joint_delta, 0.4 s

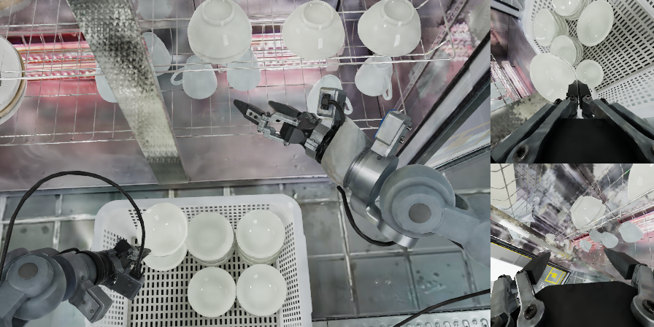R joints -24 28 -29 129 112 4 21, 487 -15 539, 71 66 -23, 33 -61 -72, 101. L joints 76 -20 -7 -116 38 -14 36, 334 220 223, 31 -44 -84, -59 61 -53, 3. Camera 112 37 1193, 38 -4 -92, -11 -99 0

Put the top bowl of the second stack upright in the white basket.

R604563510513474396702501 L453451526542546483595497
